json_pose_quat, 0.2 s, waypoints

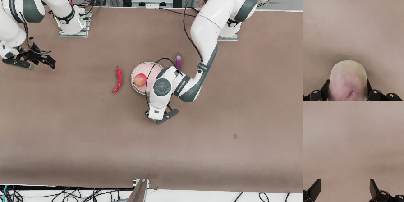R 409 -518 207, 0 0 -100, -23 -97 0, 89. L 613 57 54, 5 -3 -100, 56 -83 5, 64. Camera 873 32 1037, -32 0 -95, -2 100 0
{"right": {"position": [0.409, -0.518, 0.207], "rotation": [0.001, -0.994, 0.113, -0.001], "gripper": 0.089}, "left": {"position": [0.613, 0.057, 0.054], "rotation": [0.022, 0.956, 0.291, 0.021], "gripper": 0.064}}

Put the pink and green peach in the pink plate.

{"right": {"position": [0.409, -0.517, 0.207], "rotation": [0.000, -0.993, 0.115, 0.001]}, "left": {"position": [0.567, 0.055, 0.101], "rotation": [0.028, 0.980, 0.195, 0.018], "gripper": 0.024}}
